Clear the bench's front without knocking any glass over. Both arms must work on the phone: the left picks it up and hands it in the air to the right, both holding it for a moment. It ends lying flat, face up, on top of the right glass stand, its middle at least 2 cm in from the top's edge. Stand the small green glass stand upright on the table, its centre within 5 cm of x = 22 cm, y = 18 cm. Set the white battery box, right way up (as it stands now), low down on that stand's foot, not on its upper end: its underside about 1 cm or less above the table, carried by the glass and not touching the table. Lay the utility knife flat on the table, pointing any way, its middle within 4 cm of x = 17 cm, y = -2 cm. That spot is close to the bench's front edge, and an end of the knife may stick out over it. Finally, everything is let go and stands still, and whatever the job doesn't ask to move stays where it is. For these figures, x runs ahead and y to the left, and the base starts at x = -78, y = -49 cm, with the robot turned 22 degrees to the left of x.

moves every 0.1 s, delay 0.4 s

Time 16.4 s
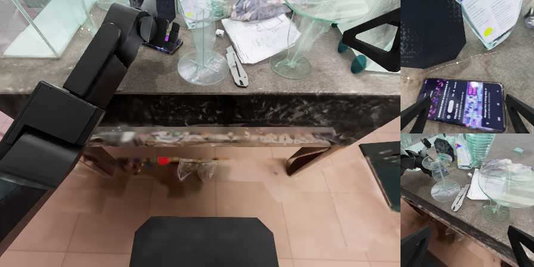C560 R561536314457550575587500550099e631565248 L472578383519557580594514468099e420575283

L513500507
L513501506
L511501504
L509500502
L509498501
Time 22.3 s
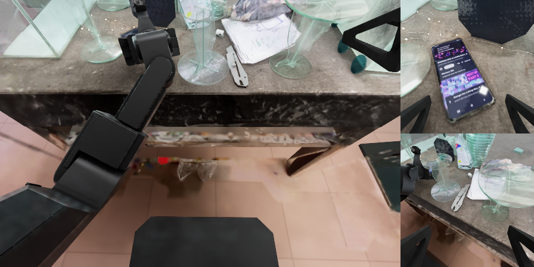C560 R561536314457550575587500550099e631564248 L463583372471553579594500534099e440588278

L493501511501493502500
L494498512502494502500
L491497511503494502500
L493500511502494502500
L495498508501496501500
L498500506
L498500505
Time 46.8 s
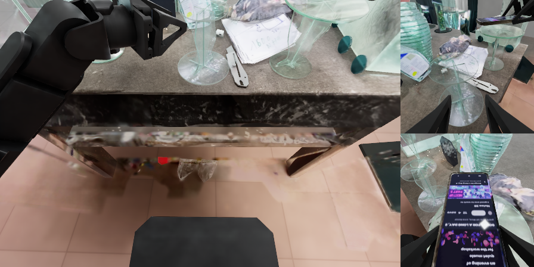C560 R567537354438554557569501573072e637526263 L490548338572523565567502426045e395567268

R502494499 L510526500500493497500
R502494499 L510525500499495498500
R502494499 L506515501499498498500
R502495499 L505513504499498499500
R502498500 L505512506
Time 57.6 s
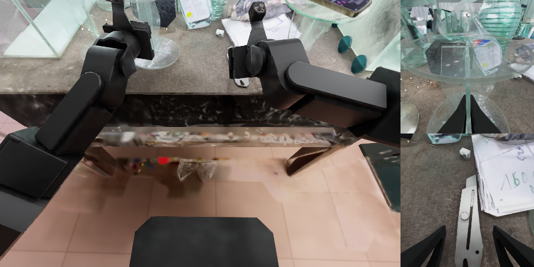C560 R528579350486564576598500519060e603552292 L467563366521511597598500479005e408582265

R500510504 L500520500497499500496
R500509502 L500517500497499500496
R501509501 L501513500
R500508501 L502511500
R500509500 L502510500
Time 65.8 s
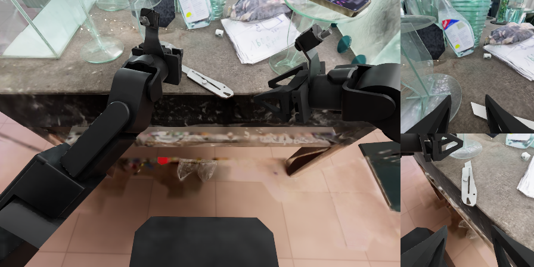C560 R535571316436556554565501576056e636542260 L485570351527523593596499472045e417589264

R499488502504500501500 L514508521495502501500
R500490502503500501500 L517510525494504502500
R499493501 L521506533494504503500
R500495501 L513503523496502501500
R500496501 L511506523496502502500e514492515
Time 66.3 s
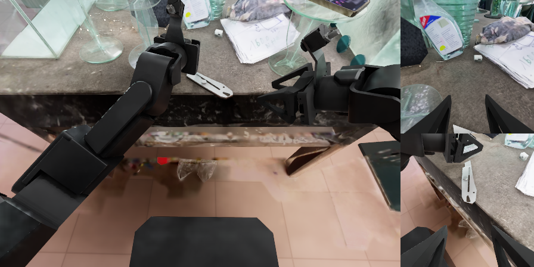C560 R536570315436555553565501576056e637541258 L495572359531530590595500467045e425586273

R500498501 L514510527494504502500
L517507536493504502500
L506499528496501501500
L503503526496501501500
L507508524494503502500
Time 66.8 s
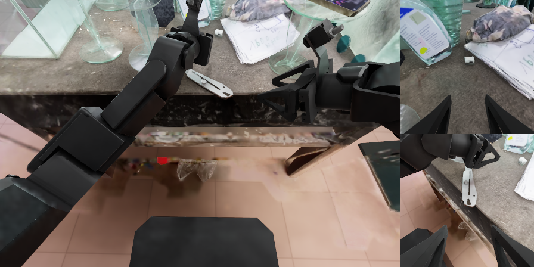C560 R535568315435553554564501577056e637541258 L505576370537538585591501459045e431582282

L506505528495502502500
L506498524497501501500
Re499505498 L502503515497500501500
Re499505498 L502507511497500501500
R500502500 L503506510
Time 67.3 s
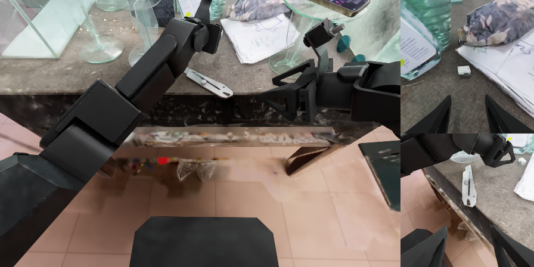C560 R535568315435553554564501577056e637541258 L511578382542546579588500453045e437575290

R500505498 L504505509498501500500
R500504498 L504504507
R500503499 L502504508
L502504508
L504503507498501500500
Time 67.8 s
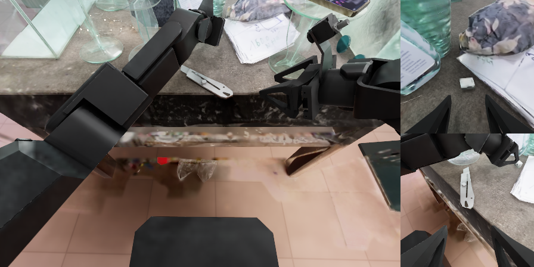C560 R536566316435552556565500576056e637541257 L513578388541548577588501453045e441570295

L502502506
L500500505
L500500502
hold
hold
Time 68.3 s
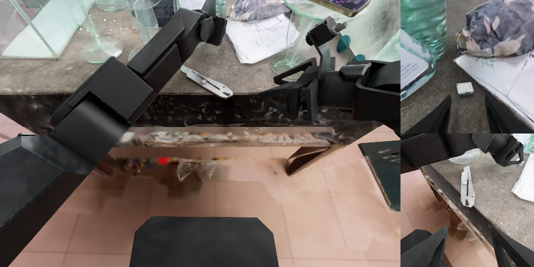C560 R536567315435553555565500576056e637542257 L515581391543550575587500451045e443568297

hold
hold
hold
hold
hold
hold
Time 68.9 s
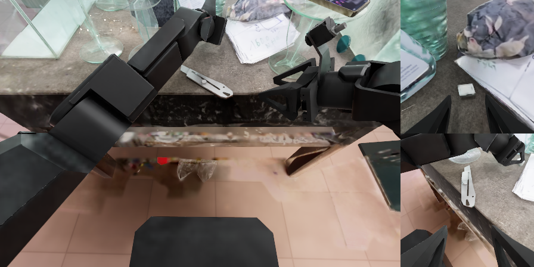C560 R536567315435553555565501576056e637542257 L515581392543550575587500451045e444567297

L501504504
L503508508
L502511509
L501510507
L499507504
L500505504
L502505504
L502506505
L501507505
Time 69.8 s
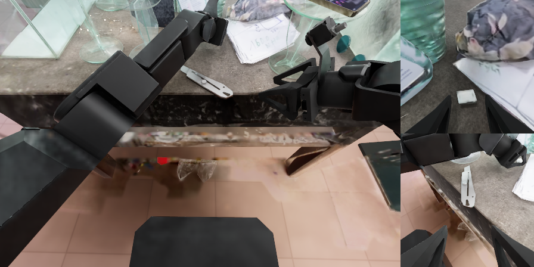C560 R536567315435553555565500576056e637542257 L516584395543550575587499451045e446566299

L500506503
L500503501
hold
hold
hold
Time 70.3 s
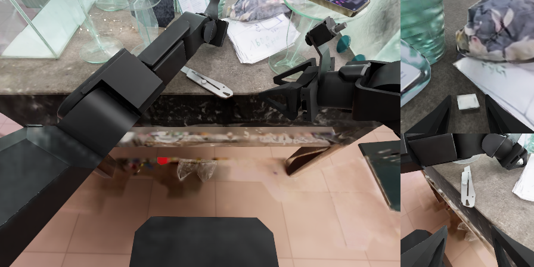C560 R536567315435553555565500576056e637542257 L517586397543550575587499451045e448565300

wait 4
L500500500500500500495
L500500500500500500495
L500500500500500500490
L499500500500500500490
L499500500500500500490
L499500500500500500490
L499500500500500500490
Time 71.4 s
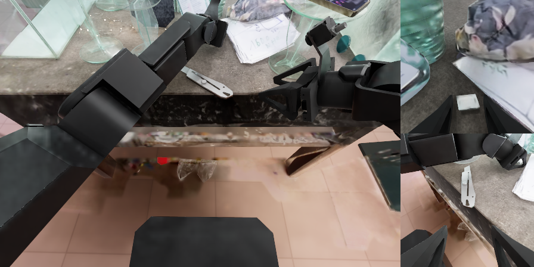C560 R536567315435553555565500576056e637542257 L518586397543550575587499451040e449565300

L499500500500500500490
L499500500500500500495
L499500500500500500495
L499500500500500500495
L499500500500500500505
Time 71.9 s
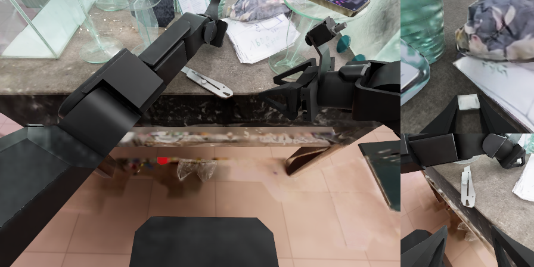C560 R536567315435553555565500576056e637542257 L518586397543550575587499451027e449565300

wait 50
L497491495
L494481489500499500500
L487478480502494499500
L478485474502489499500
L477493467502488500500
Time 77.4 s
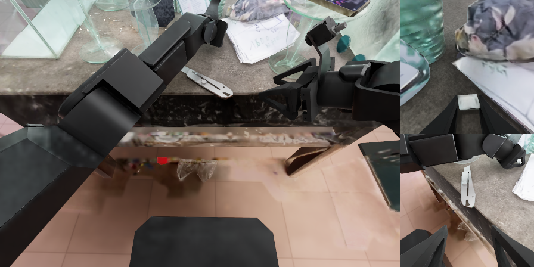C560 R536567315435553555565500576056e637542257 L518586396543551575587499450026e448565299

L480493466502487499500
L487491475502491499500
L487492475502491499500
L479494473502487500500
L485498473501492500500
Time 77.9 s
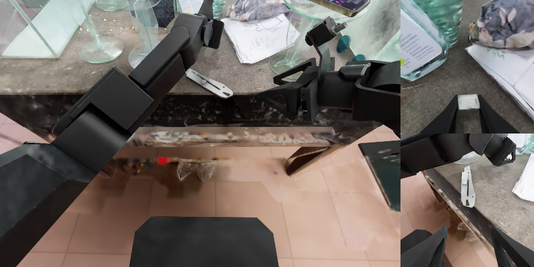C560 R536567315435553555565500576056e637542257 L509581386529552580594500466026e443573293

L487500473501492500500
L479496472502487501500e498515485
L485498475501491500500
L487502474500491499500
L480498473500487500500
